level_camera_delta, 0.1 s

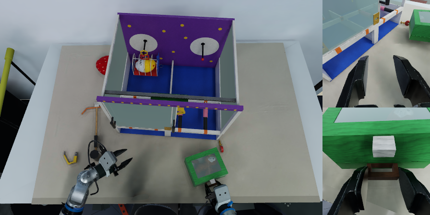R 188 983 76, -26 56 79, 95 -1 32, 44. L -144 895 179, 76 35 55, 59 0 -81, 37. Camera 1044, -1 92 39, 100 1 0

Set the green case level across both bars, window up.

R507445532505489504456 L500500500500500500499
